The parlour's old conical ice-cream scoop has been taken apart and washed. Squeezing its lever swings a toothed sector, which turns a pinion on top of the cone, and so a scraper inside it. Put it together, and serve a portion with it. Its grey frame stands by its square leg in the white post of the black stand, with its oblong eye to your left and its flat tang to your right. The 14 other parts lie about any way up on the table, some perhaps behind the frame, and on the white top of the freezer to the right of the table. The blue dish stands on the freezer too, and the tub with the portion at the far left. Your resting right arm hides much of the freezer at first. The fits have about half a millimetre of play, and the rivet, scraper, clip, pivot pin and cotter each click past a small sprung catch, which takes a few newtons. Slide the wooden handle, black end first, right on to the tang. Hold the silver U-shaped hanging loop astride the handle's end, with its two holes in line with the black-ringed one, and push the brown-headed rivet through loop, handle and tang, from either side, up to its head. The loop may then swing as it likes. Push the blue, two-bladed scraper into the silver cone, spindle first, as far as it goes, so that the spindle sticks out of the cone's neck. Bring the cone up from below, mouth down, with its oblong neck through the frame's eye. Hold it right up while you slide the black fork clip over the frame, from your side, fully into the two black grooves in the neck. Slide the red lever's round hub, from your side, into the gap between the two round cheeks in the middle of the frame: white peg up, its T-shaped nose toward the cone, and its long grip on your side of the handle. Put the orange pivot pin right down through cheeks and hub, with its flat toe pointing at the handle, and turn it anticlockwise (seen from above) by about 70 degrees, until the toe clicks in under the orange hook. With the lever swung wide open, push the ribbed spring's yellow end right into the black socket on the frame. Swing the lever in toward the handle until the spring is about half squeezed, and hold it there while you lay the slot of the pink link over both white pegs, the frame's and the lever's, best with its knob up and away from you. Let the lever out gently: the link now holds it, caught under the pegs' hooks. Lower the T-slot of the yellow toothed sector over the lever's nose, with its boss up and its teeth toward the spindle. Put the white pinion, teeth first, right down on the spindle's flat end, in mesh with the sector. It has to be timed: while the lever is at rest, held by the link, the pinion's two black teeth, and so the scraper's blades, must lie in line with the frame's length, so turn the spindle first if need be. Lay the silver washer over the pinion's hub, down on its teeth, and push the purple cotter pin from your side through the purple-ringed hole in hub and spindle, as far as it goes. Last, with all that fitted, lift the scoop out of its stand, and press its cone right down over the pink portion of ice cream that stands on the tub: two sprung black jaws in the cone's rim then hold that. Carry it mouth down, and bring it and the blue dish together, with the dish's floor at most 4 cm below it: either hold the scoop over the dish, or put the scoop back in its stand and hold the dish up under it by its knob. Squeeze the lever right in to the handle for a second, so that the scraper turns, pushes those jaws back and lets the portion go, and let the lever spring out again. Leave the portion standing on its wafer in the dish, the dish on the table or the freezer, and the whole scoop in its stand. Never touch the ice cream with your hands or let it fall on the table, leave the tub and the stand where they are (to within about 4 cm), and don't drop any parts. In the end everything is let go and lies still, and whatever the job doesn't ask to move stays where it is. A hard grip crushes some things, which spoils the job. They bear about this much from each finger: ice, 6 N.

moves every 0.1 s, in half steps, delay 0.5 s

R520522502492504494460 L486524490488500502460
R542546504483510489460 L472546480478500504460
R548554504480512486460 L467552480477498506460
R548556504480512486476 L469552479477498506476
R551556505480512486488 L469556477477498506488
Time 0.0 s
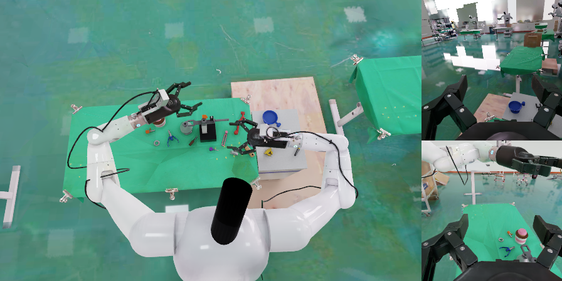C572 R513720329402512513513497599096e620718267 L487707373588503547547508412096e397715274

R550556504480512486495e526462472 L469556477477498506500
R550554504481514488500e525460470 L467554480477496506500
R553554507481516488500 L467556478475496507500
R550554504481514488500 L467554478477496506500
R550554504483514487500 L467554478477494506500
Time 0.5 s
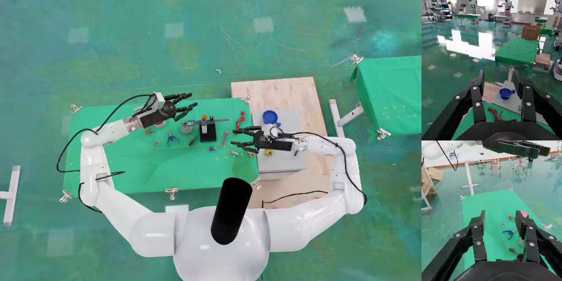C572 R523732330405524519522511597044e624713262 L481719368587515546548492413043e393712270

R553558505481516490500 L465556479475494507500
R550558504481516490500 L469554477477494508500
R550558504481516490500 L469552479479494505500
R553556505483518489500 L467554478477494506500
R552556503481518490500 L466556476475492507500
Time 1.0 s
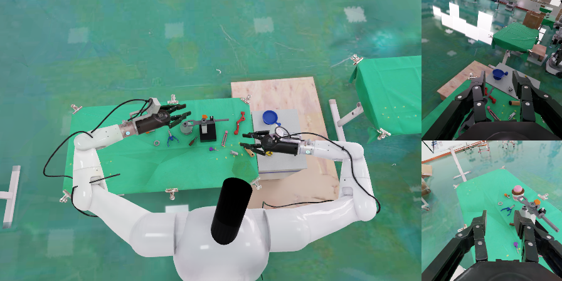C572 R536745332411537525535524590043e628706256 L472732363584529545552475418043e390708267

R553556500481516490500 L465550479479492507500
R554556502484518491500 L467554478479492507500
R552558503484518491500 L468556475477492506500
R551556501482518491500 L466556476479490505500
R553556505484520491500 L464554477479490505500
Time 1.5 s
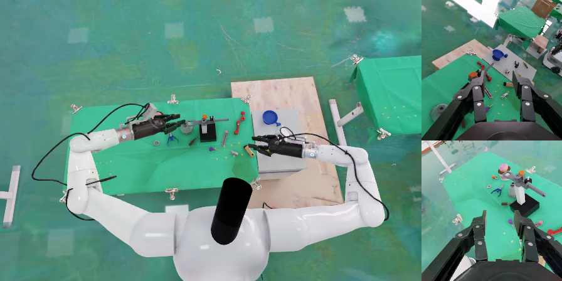C572 R548758333419549531551534579043e631702251 L464746357580543542558461429043e387705264

R554558502484520491500 L464556477477490506500
R552558498484518491500 L467554478479490505500
R554556502486520490500 L464556477479488507500
R554556504487520492500 L464556477479488507500
R553558500487520492500 L466556476479488507500
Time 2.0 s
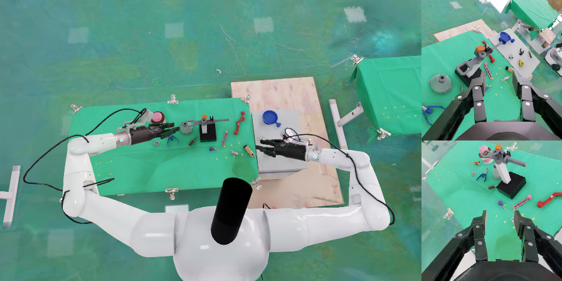C572 R561772334428559536565540564043e632698249 L456760351574554539566452442043e386703261

R553558500487522492500 L466556476479488505500
R551556499487520492500 L463556475479488507500
R551556501487520492500 L463558475479486507500e495492493
R550556504487520492500 L466556476481486507500
R546550503489518493500 L469548479485486505500
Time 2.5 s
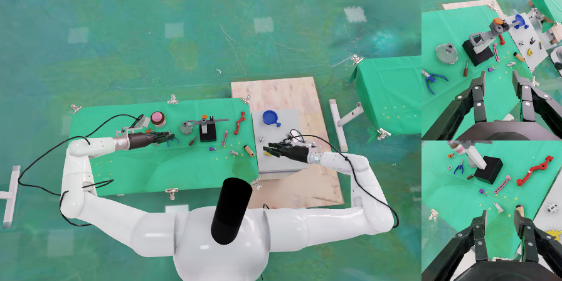C572 R574786336439569540578543546043e632697247 L448773346567565535574446460043e385702260

R530532502494512496500 L478532486491492503500
R513514500 L482530485491494503500
R503506497 L483528489491492503500
L485526488492492503500
L487524488492494503500
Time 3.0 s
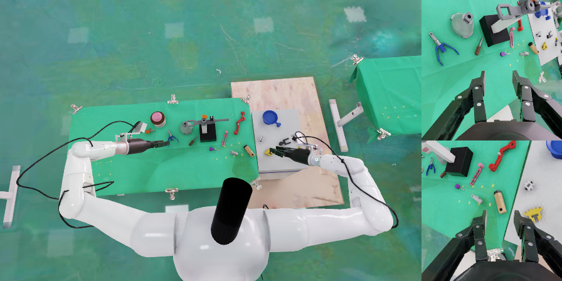C572 R586799336451577541587542525043e632697247 L439787340560574531580444479043e384701259

L488520489492496503500
L491516493
L494512496496498501500
L494514494496496501500
L493514492496496501500
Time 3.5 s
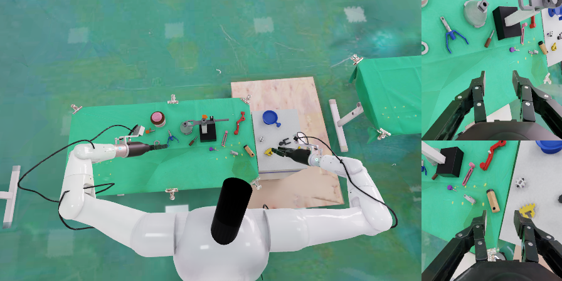C572 R588801336453578542588541523043e632698247 L435793337556578529583445488043e384702259

L495512493496498501500
L497506497
L497504499
L499502498
hold
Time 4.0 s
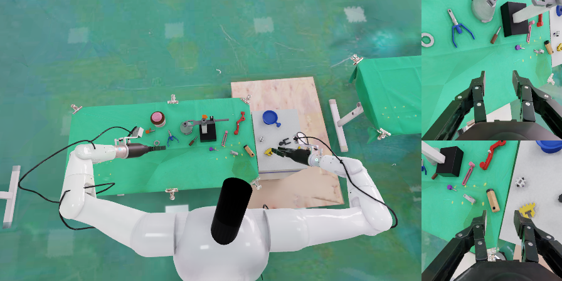C572 R588801336453578541588541523043e632698247 L433797336554579528584446492043e384702259

hold
hold
R496506501506486492500
R491512503512474485500
R485512505514468485500
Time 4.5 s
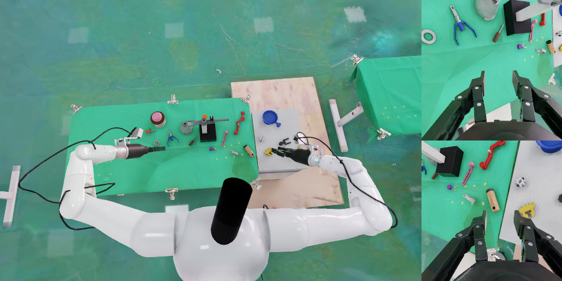C572 R588801336453578541588541523043e632698247 L432797336554580528584446493043e384702259

R484514503511468483500
R485514505511470483500
R483514506514468485500
R484516503514468485500
R484516503512468485500
R484516503512468485500
R484516503510468486500
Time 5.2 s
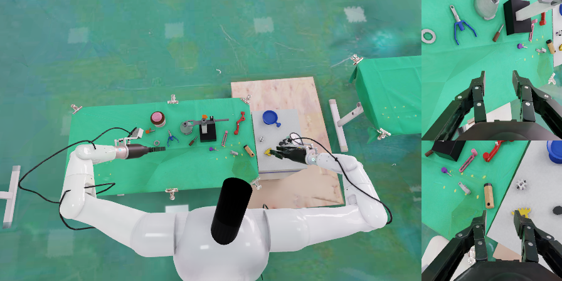C572 R586805337455581538584524549043e631702250 L432798336554580527584446493043e384702259

R484516502509466484500
R482514504512466485500
R484516503512466485500
R484518502510468486500
R482516504510466486500
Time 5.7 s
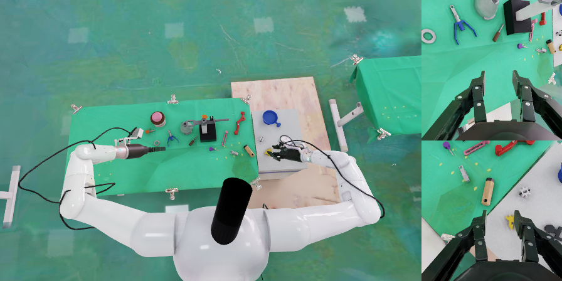C572 R583810337456584533567506574043e629706254 L432798336554580527584446493043e384702259

R482516502510466486500
R482516502511466488500
R484516502511466488500
R486516503509468488500
R484516503510466486500
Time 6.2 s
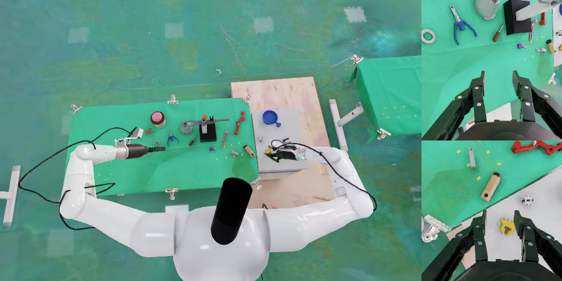C572 R579814337459587528541490591043e626710259 L432798336554580527584446493043e384702259

R484516503510466486500
R482516502511466488500
R484516503509466488500
R484516503509466488500
R485514505509466488500
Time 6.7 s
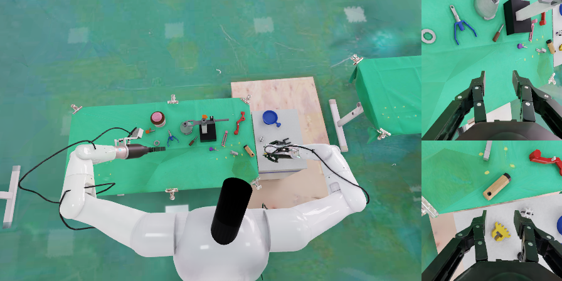C572 R576819338462589524510478597043e623713264 L432798336554580527584446493043e384702259

R486516503509466488500
R484516503511466488500
R486516503511466488500
R485514505509464490500
R486512507509464490500
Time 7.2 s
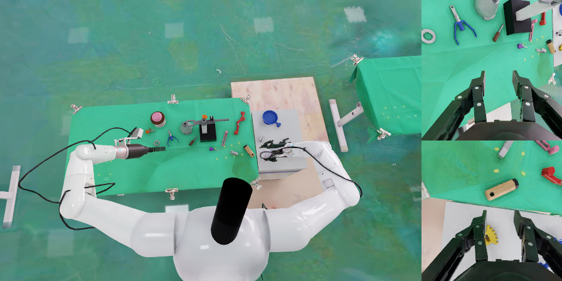C572 R573823338465592520476470592043e620716268 L432798336554580527584446493043e384702259

R487514505509466488500
R488516502509466488500
R487514505509466490500
R487512505509466490500
R487512507509466488500
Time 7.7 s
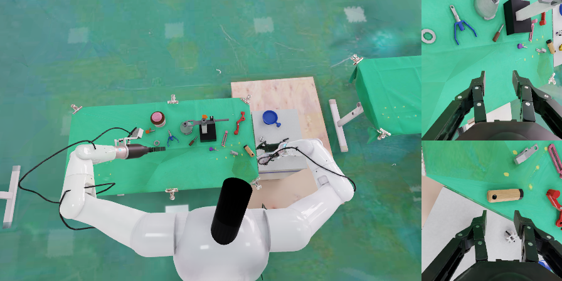C572 R570827339469593518445467577043e617718272 L432798336554580527584446493043e384702259

R487512507511464488500
R486510507511464490500
R489512506509466490500
R489512506509466490500
R489510506509464490500
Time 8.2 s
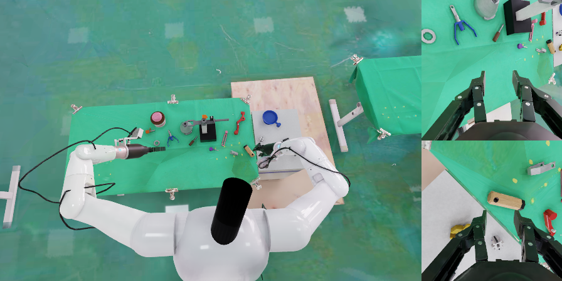C572 R568831339473595517421469553043e614720275 L432798336554580527584446493043e384702259

R491510505509464490500
R490510508509466490500
R490510508509466490500
R490508508509466490500
R492508507509464488500
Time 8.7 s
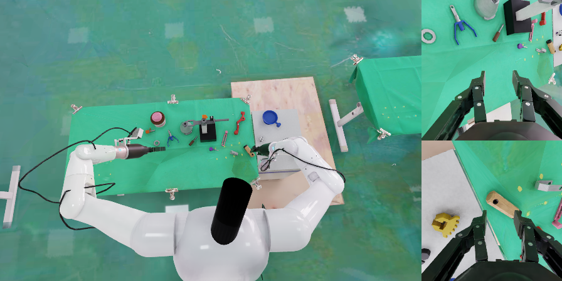C572 R565835340477596517406474521043e611721278 L432798336554580527584446493043e384702259

R493508505509464488500
R492508507509464490500
R494508506507466491500
R496508506507466491500
R496508506509466490500
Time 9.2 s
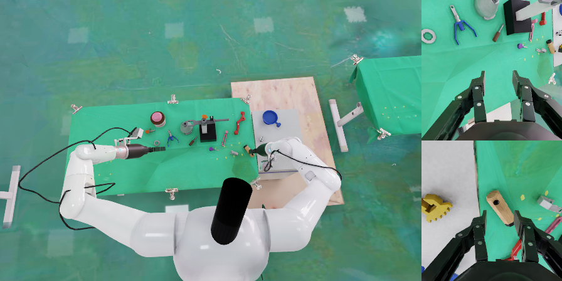C572 R564838341481597518402483487043e609722280 L432798336554580527584446493043e384702259

R498508505509466490500
R495508504509464490500
R499504503504480494500
hold
hold
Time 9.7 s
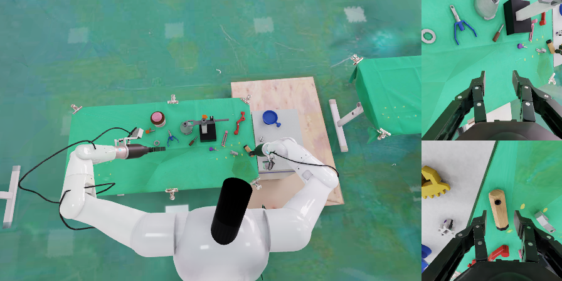C572 R563840342484597520411494456043e608722281 L432798336554580527584446493043e384702259

hold
hold
R496510501
R497518503
R494520502
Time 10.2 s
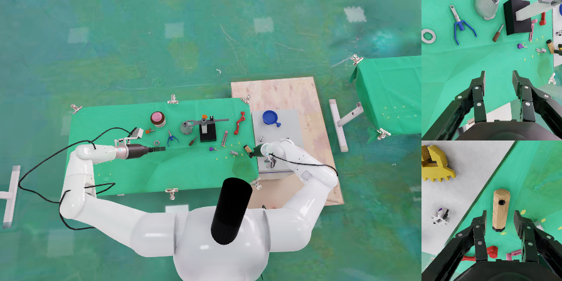C572 R562841343485597521419500442043e607723282 L432798336554580527584446493043e384702259

R494518502
R496514501
R496514501
R499514503
R496516501
R498510501
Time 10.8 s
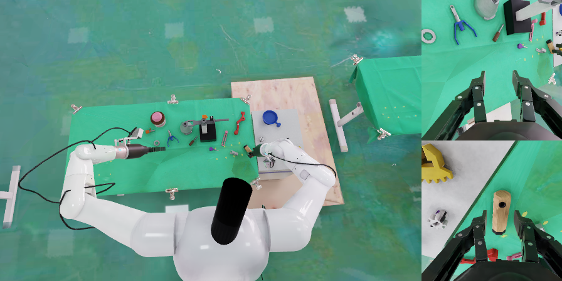C572 R562844343485597521418499442043e606724282 L432798336554580527584446493043e384702259

R497506499500502500460
R500502500500502500460
R500500500500500500470
R500500500500500500476
R500500500500500500476
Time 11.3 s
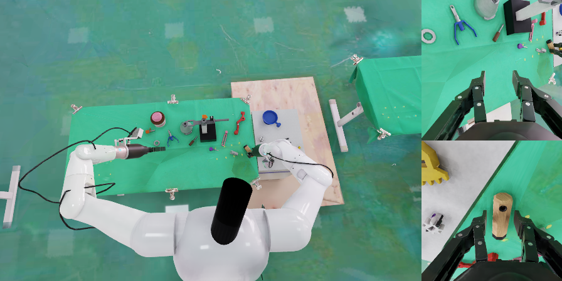C572 R561847344485597521419499442043e604725282 L432798336554580527584446493043e384702259

R500500500500500500476
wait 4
R498490501497512510490
R497482499495524521490
R503478501494530525490
R506478500494532525490
R504476499494532525490
R504474499493530524490
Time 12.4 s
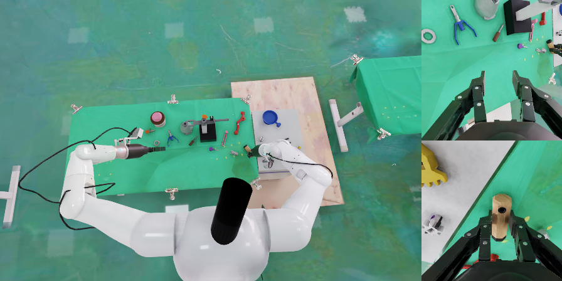C572 R560847343483596520417497445026e605725281 L432798336554580527584446493043e384702259

R504474499493530524490
R502474499494530525490
R504476499494530525490
R504474499494532525490
R500474500494532525490
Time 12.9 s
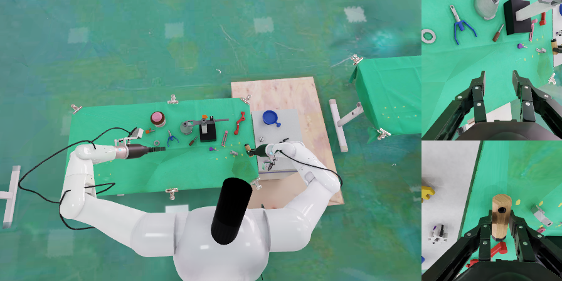C572 R560841343467592521409474469026e611724275 L432798336554580527584446493043e384702259

R502476499493530524490
R503476501492530524490
R501474504492530524490
R499474503492530526490
R498476501492530526490
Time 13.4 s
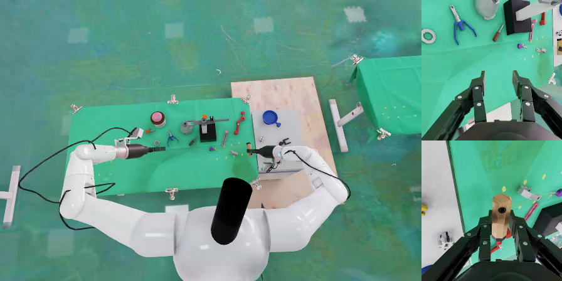C572 R558834343452584527413452496026e616723268 L432798336554580527584446493043e384702259

R501478502492530524490
R499478504492528524490
R500476506492528526490
R498476505490528527490
R493478505488528527490
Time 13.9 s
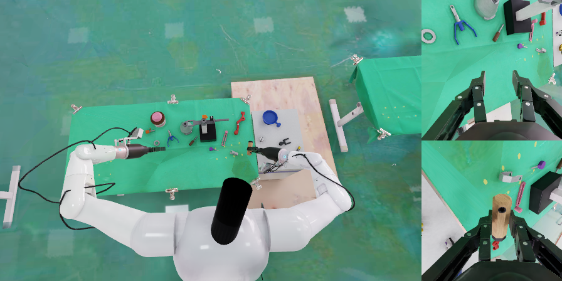C572 R557828343443574536428434521026e618725260 L432798336554580527584446493043e384702259

R492478507490528527490
R493480509490526527490
R494482508488526527490
R494478513488526527490
R493480511488526527490
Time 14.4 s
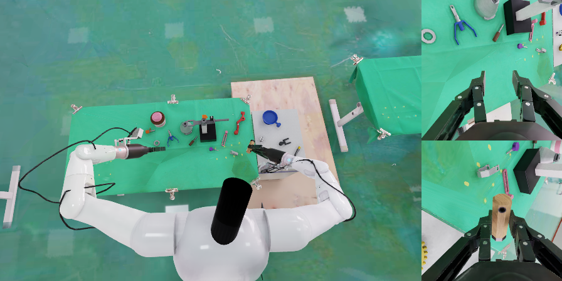C572 R557822345437563546453423543026e618727253 L432798336554580527584446493043e384702259

R494482513488526527490
R494484513488526527490
R495482515489524529490
R495482515487524530490
R491482518487522530490
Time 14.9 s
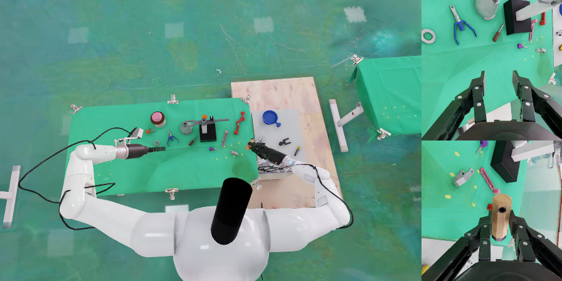C572 R555816347435552555484420558026e616730248 L432798336554580527584446493043e384702259

R491484518487522530490
R494484519487522530490
R491484518487522530490
R495490510493512517490
R499496503
